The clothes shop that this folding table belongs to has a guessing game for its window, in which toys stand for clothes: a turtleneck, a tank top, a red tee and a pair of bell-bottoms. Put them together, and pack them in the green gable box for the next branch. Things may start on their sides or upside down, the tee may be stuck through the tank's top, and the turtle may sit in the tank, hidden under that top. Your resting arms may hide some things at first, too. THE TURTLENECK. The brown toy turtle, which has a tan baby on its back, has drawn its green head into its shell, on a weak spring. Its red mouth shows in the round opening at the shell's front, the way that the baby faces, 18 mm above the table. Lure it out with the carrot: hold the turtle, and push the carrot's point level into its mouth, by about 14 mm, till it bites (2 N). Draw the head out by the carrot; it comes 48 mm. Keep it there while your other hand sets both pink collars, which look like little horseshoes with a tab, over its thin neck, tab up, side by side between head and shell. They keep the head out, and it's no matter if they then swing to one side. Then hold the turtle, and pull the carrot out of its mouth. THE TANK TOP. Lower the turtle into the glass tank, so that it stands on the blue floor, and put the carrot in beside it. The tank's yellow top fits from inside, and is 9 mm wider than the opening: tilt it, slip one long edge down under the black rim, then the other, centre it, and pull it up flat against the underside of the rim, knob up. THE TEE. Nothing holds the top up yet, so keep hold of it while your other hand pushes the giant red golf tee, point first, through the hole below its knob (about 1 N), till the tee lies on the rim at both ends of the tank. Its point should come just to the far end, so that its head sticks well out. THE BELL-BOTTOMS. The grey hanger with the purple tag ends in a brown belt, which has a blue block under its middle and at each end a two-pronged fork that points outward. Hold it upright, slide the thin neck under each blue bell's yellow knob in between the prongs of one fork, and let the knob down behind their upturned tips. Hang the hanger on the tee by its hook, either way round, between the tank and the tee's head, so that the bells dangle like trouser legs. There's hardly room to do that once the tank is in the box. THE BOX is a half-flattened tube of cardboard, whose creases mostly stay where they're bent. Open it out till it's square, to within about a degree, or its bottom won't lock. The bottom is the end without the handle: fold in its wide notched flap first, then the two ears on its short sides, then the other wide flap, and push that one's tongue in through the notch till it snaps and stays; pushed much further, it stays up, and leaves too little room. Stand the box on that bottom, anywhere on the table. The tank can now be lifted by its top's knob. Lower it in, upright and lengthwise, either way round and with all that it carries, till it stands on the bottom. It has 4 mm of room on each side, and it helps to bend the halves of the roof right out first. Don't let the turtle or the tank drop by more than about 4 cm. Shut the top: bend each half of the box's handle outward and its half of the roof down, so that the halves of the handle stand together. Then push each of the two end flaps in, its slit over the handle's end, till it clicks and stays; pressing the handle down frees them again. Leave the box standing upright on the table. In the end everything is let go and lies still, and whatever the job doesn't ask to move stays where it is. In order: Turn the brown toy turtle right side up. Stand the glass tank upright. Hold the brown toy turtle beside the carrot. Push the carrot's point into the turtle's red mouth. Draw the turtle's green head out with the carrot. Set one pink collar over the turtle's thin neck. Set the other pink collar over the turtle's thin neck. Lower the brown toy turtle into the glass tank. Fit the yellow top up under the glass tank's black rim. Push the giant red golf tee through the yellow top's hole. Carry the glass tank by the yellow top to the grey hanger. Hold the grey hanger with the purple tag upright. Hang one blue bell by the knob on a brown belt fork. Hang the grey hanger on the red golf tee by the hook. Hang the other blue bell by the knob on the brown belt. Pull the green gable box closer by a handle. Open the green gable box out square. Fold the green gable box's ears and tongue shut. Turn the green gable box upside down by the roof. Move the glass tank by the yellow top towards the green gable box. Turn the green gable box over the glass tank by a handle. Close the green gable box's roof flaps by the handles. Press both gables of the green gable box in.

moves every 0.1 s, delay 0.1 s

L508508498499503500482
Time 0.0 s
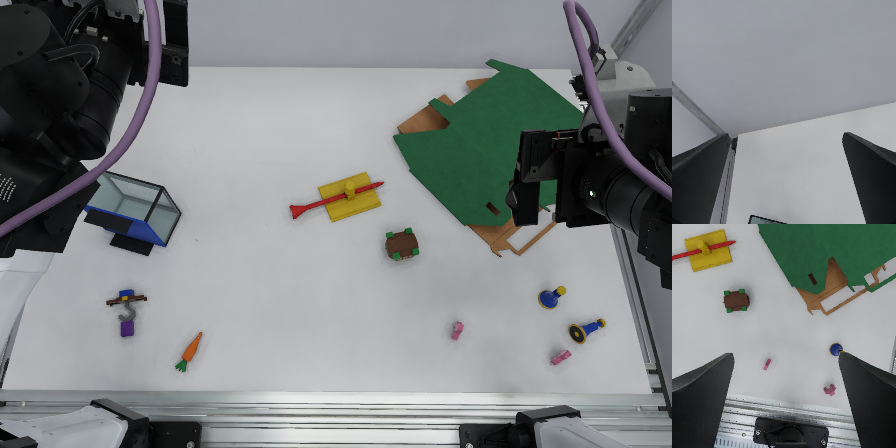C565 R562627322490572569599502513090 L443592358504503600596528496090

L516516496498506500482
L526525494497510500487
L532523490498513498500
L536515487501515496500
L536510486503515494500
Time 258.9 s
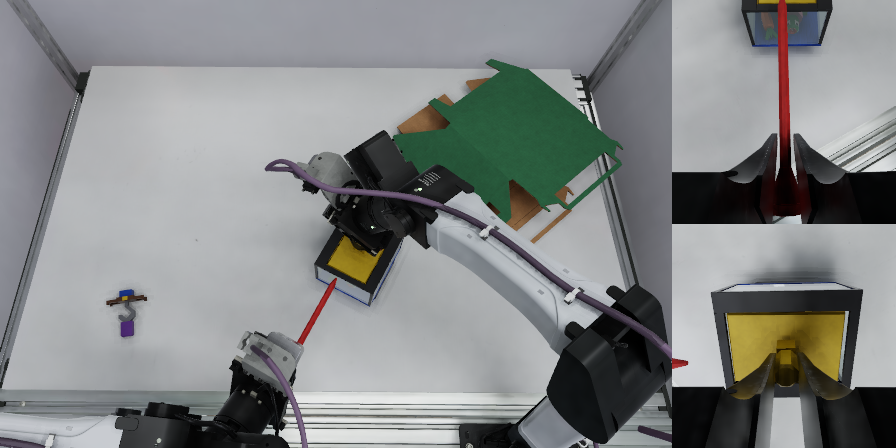C565 R507681327458588522548501588019 L483677279543546578587500452009

R499497502 L501503498
R499497502 L501502499
R499497502 L501502499
R498497502 L501502499
R499497502 L501502499
R499497502 L502502499
R499497502 L501502499
R498497502 L501502499
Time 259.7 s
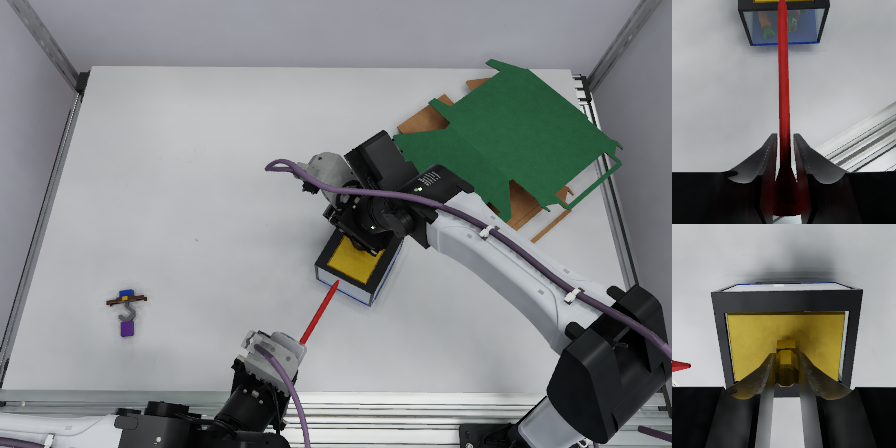C565 R507680327458588522548501588019 L483677279544547577587501450009

R499497502 L500502500
R499497502
R499497502
R498497502
R498497502
R499497502 L502505503499500501492
R499497502 L504508506
R499497502 L505510509499500503492
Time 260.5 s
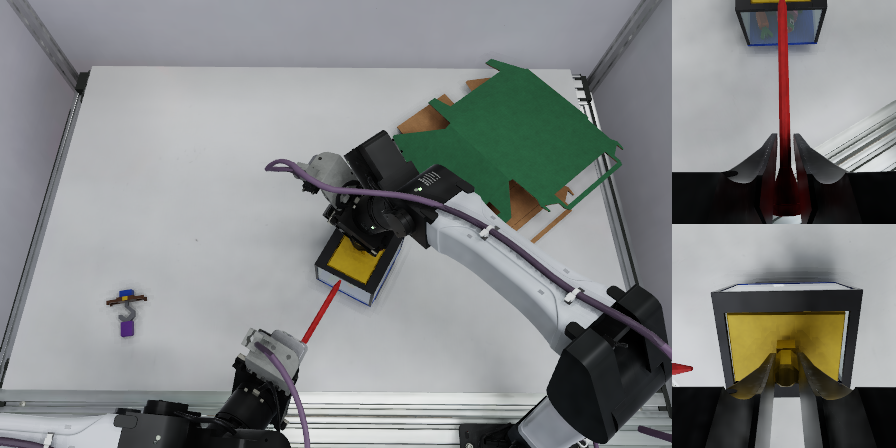C565 R507680327458588522548501588019 L484677280544547577587499451009

R498497502 L505511509500501503492
R499497502 L507510509500501503492
R498497502 L507508509
R498497502 L509508509
R499497502 L509508509
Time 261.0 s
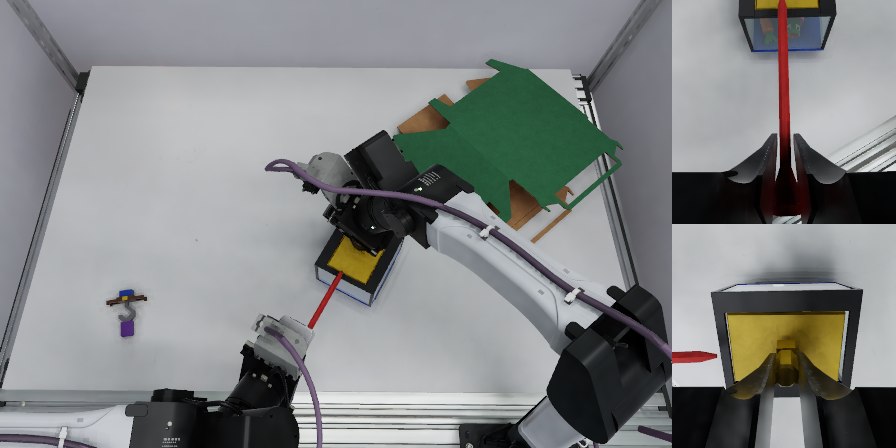C565 R507680327458588522548501588019 L485679284542548577587501452009

R499497502 L509509508
R498497502 L509509508
R498497502 L507508505
R499497502 L507508505
R498497502 L506508504
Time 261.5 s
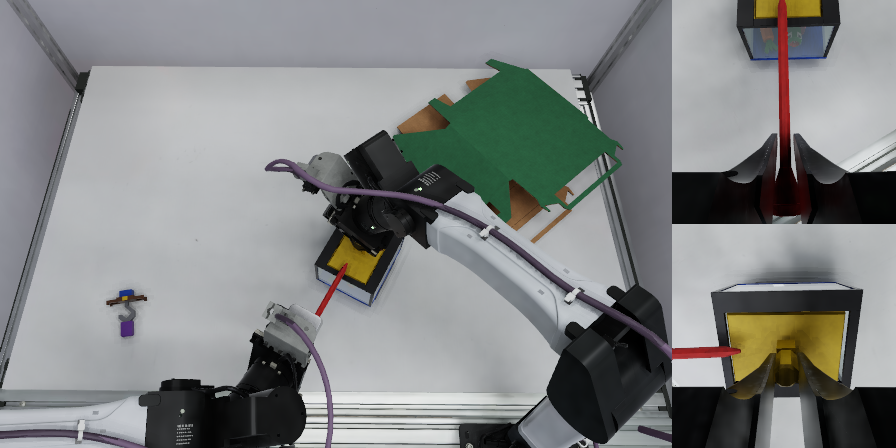C565 R507680327458588522548501588019 L487681287542548577587501451009

R498497502 L506508505
R499497502 L505505503500501500492
R499497502 L505500502500501499492
R498497502 L504500500
R499497502 L503501500
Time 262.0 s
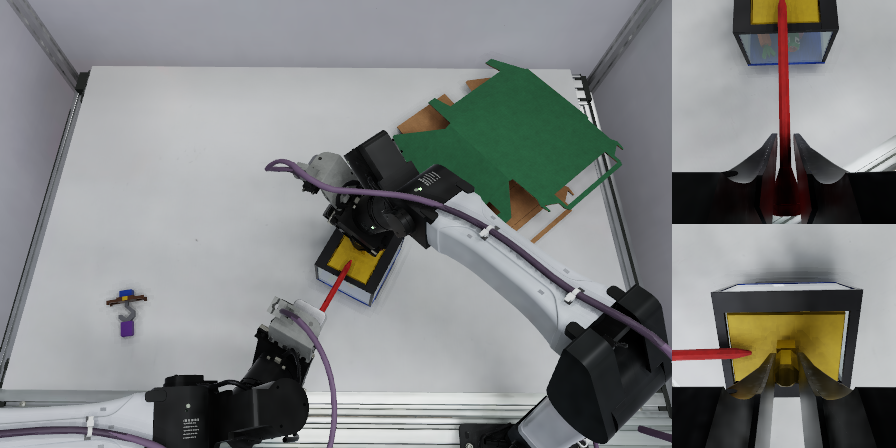C565 R507681327458588522548501588019 L489681289543548577587501451009

R499497502 L502501499
R499497502 L502501499
R498497502 L502501499
R498497502 L502501499
R498497502 L502501499
R498497502 L502501500
R499497502 L502501500
R499497502 L502501500
R499497502 L501501500
R499497502
R499497502
R498497502 L502502502
R499497502 L504503505
R499497502 L505503507
R499497502 L505503507
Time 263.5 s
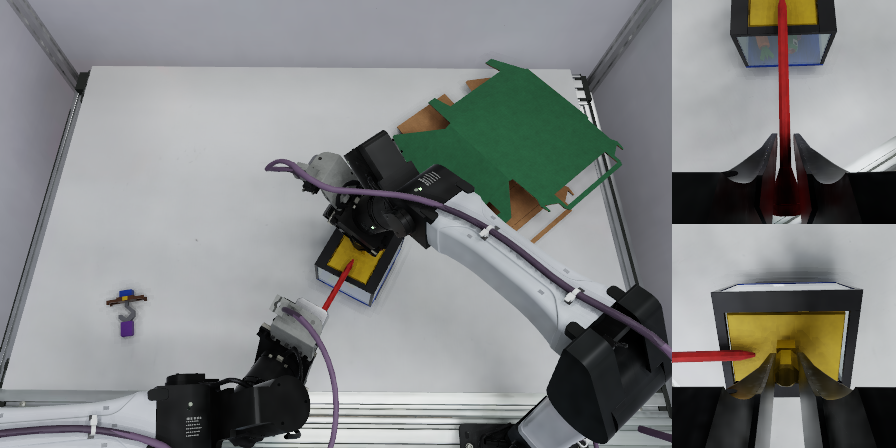C565 R507680327458588522548501588019 L489682290543548577587501451009

R499497502 L506501507
R499497502 L506501507
R499497502 L505500505
R499497502 L504500502
R499497502 L503499500
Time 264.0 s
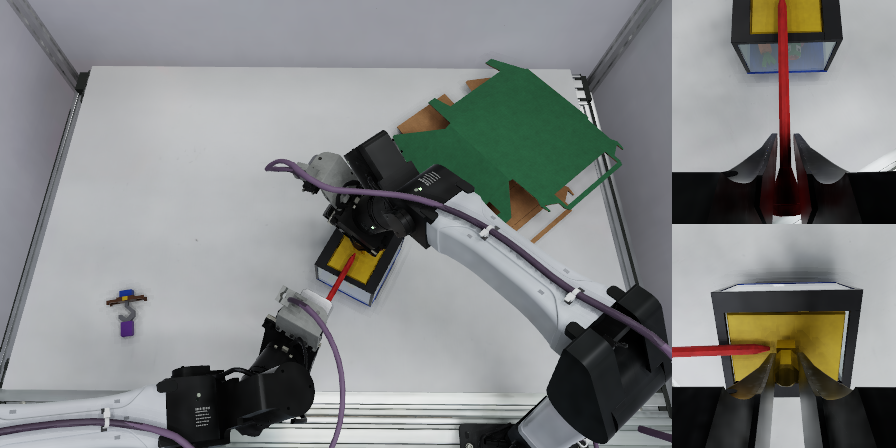C565 R507680327458588522548501588019 L490683292543548577587501451009

R499497502 L502499500
R499497502
R499497502
R499497502
R498498501
R499498501
R499498501
R499498501
R499498501
R499498501
R499498501 L503498503
R499498501 L506497506500500499492
R499498501 L507496508
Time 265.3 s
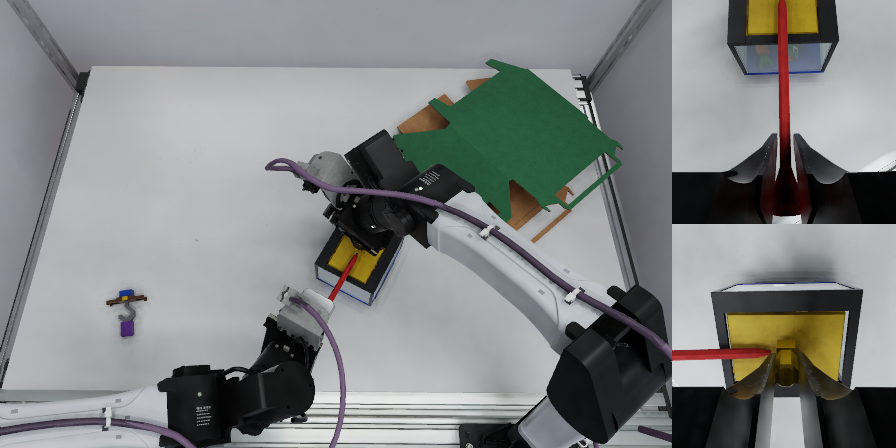C565 R507680328458588523548501588019 L491683293543548577587501451009

R499498501 L508495509
L509495509
L509495508
L508495505
L507495505
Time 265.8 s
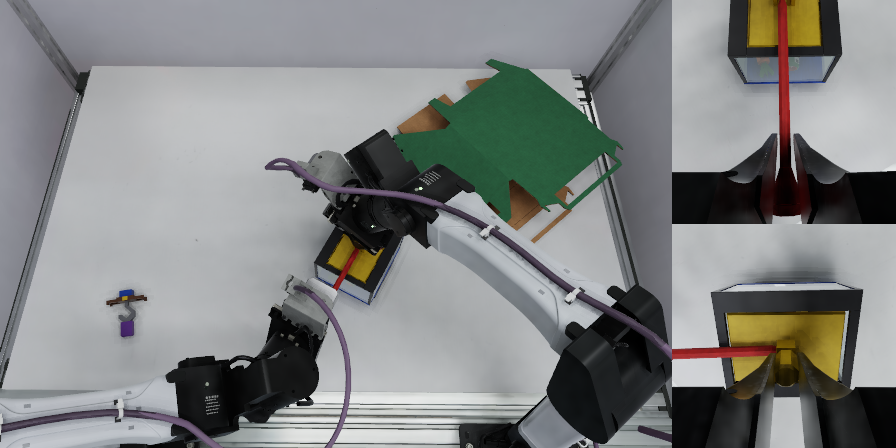C565 R507680328457588523548501587019 L493683297543547577587500451009

L507495506
L507495506
L505496504
L503497501
R499499498 L503497500
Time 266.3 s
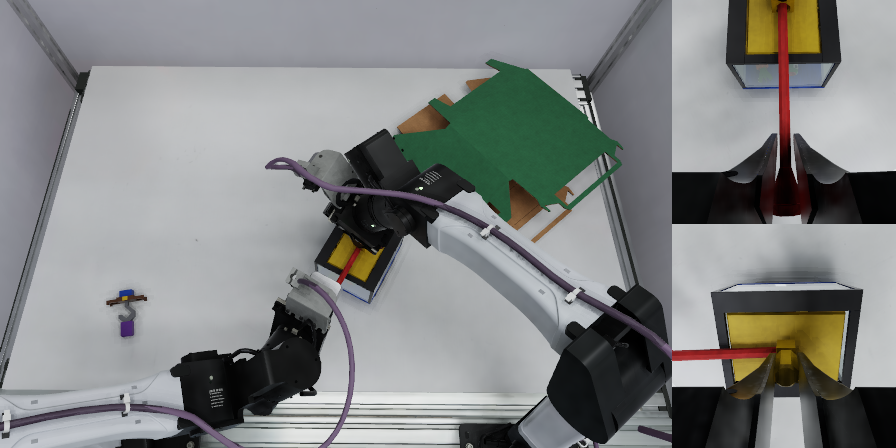C565 R507680328458587524549500587019 L494683298543547577587500451009

R499499498 L503498500
L503497500
L502497500
L502497500
L503497500
L503498500
L502497500
L502497500
L502498500
L502498500
L502498500
L502498500
L504498504
L506499507
L508499511
L509500512
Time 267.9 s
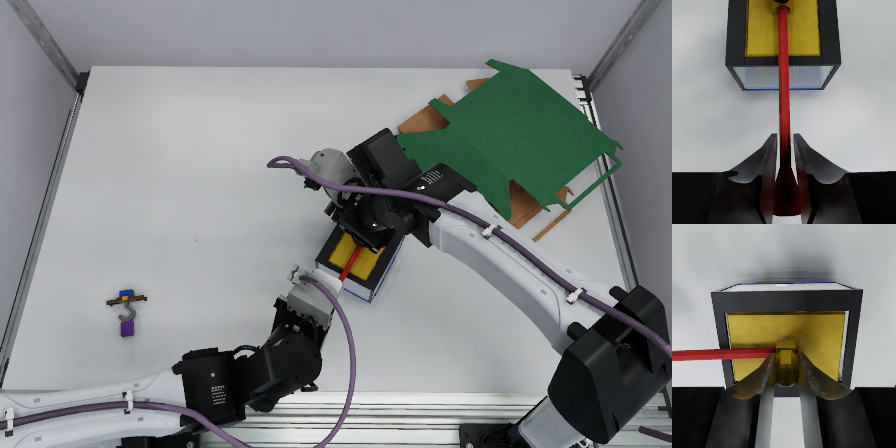C565 R507680329458587524549500587019 L495683300543547577587500451009

L509500512
L509499512
L509499512
L509499512
L509499512
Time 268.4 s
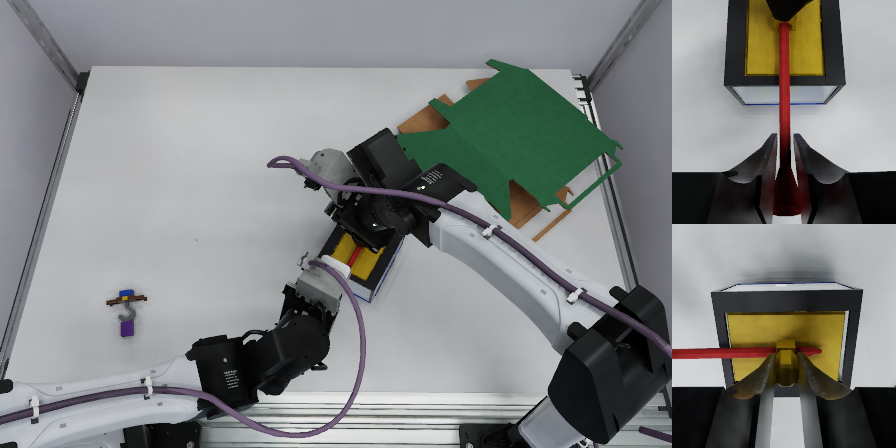C565 R508680329458587524549500587019 L497684305543548577587500451009

L509499512
L507498508
L507499507
L506499506
L507499507
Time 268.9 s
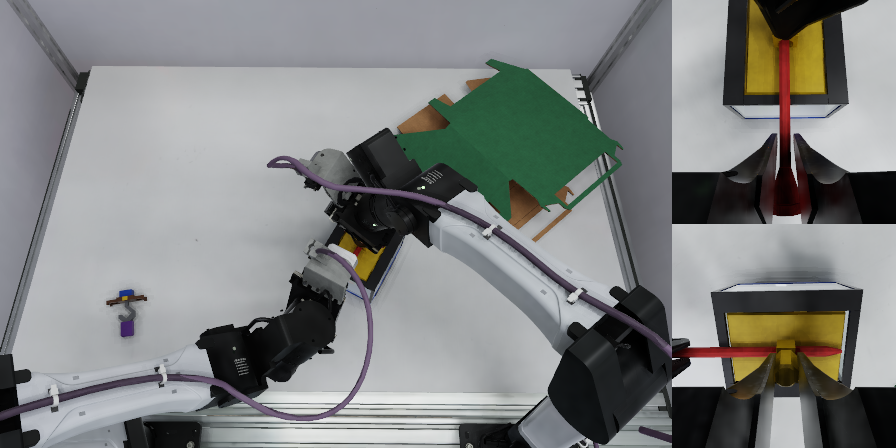C565 R508680328458587524549500587019 L499684308543547577587500451009

L507499508
L507500508
L507500508
L506500506
L504500503
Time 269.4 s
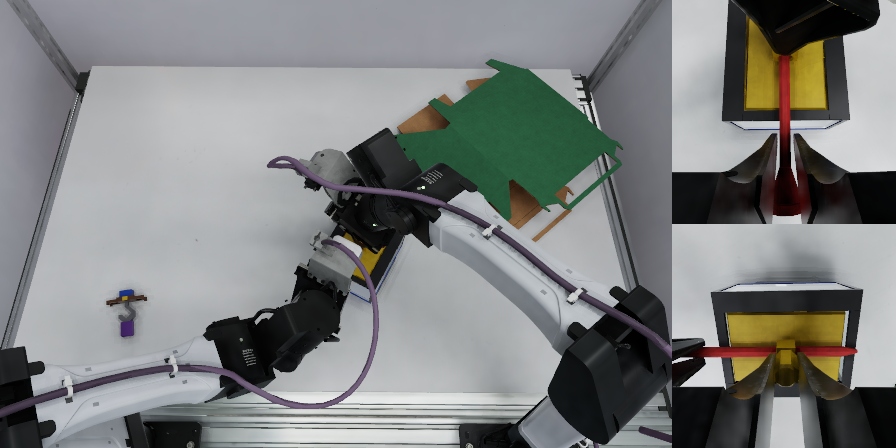C565 R508680328458587524549500587019 L501684311543547577587500451009

L503500501
L502500500
L502500500
L502500500
L502500500
L502500500
L502500500
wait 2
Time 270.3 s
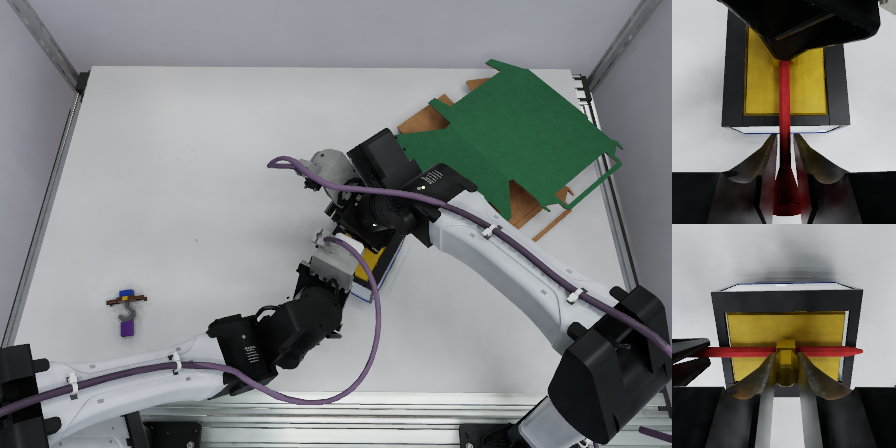C565 R508680328458588524549500587019 L501684312543547577587500451009

hold
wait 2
L500500499500500501536
L500500499500500501536
L500500499500500501531
R502501503 L499498500
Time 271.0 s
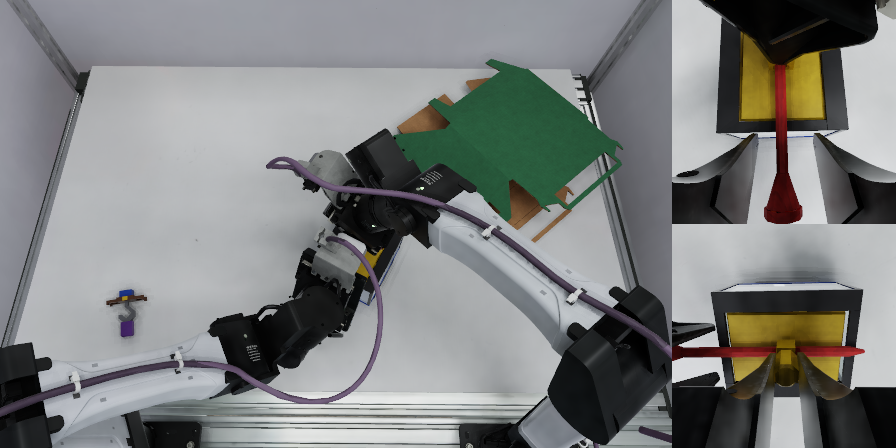C565 R506680327456587522548502588019 L501685311544549576587500450043

R504501505502502498490 L500497500
R505501505502502498490 L500496501
R505501505502502498490 L500496501
R505501505502502498490 L500496501
R505501505502502498490 L500496501
R505501505502502498490 L500496501
R505501505502502498490 L500496501
R505501505502502498490 L499497501
R505501505502501498490 L499497500
R504501505502501498490 L499497500
R504501504 L499497501
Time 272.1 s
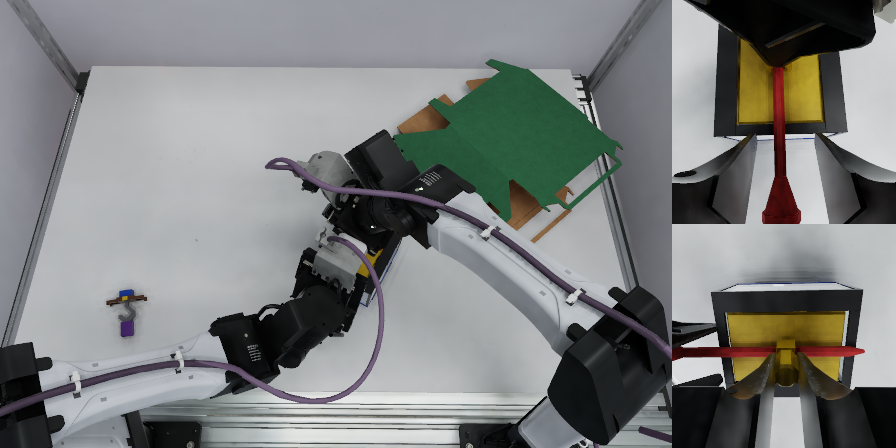C565 R506680327456587522548502587019 L502685311544549575586500450043

R503501504 L499497501
R503501504 L499497500
R503501504 L499497501
R503501504 L499497501
R503501504 L499497501
R503501503 L499497500
R502501502 L499497501
R501500502 L499497501
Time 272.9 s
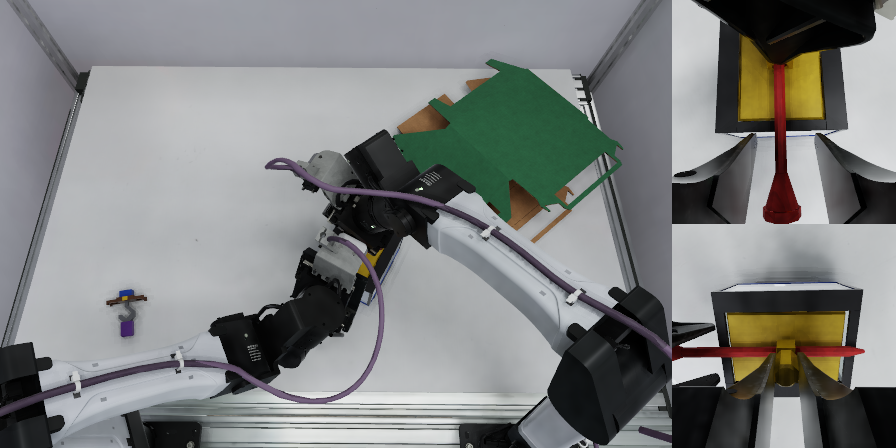C565 R507680328457587523549501587019 L502685311544549575586500450043

L499497501
L499497501
R500503501 L499491499
R500506501 L498486498
R500506501 L496478495
R500506500 L494472494
R501507499 L491470489
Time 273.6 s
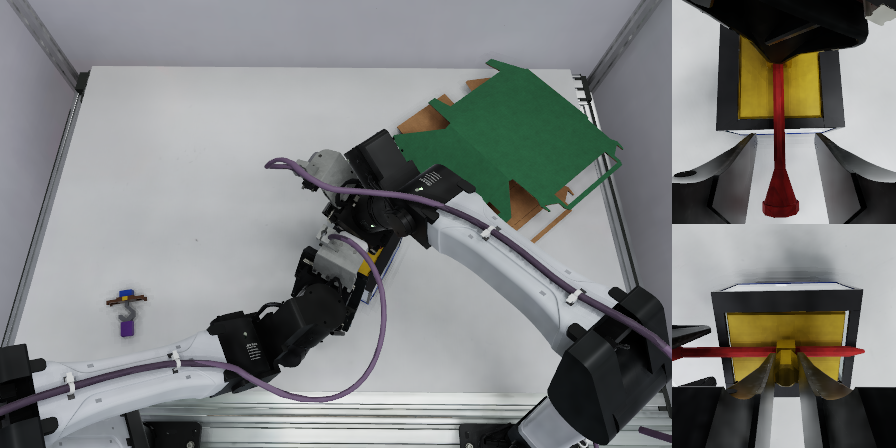C565 R506680328457587524549500587019 L501682311543549576587501450043

R502507499 L491474486
R502508498 L489481484
R502508498 L490488487
R502508498 L491490489
R502508498 L492490491
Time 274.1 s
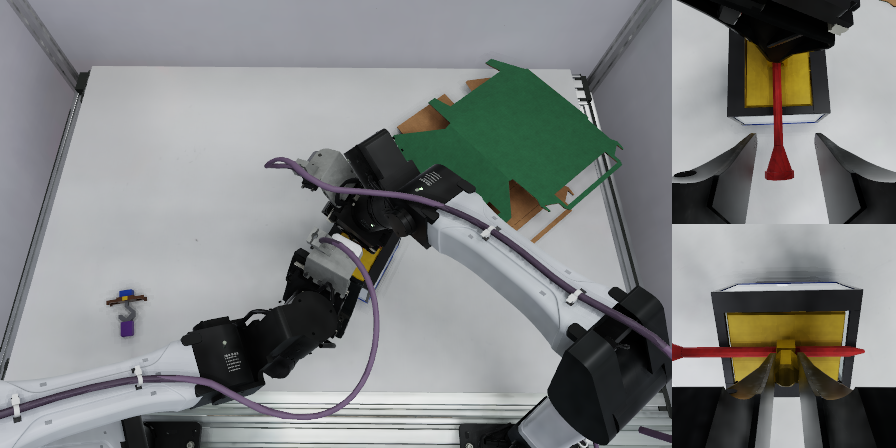C565 R506679328457587524549500587019 L499675307544549576586502449043

R502508498 L493489492
R502508498 L494488492500498498500
R503508498 L494488492500498497500
R503508497 L495488492500498497500
R502508497 L496490494500498498500
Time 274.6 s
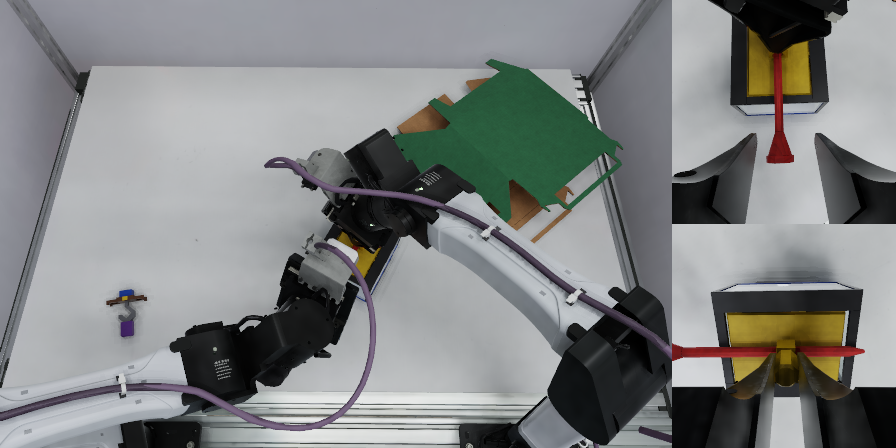C565 R506679329456587525549500587019 L497672304544549575586502449043

R502508497 L497493496500498498500
R502508497 L498494498500498498500
R503508497 L498496498500498498500
R503508497 L499495498500498498500
R503508497 L499495499500498497500
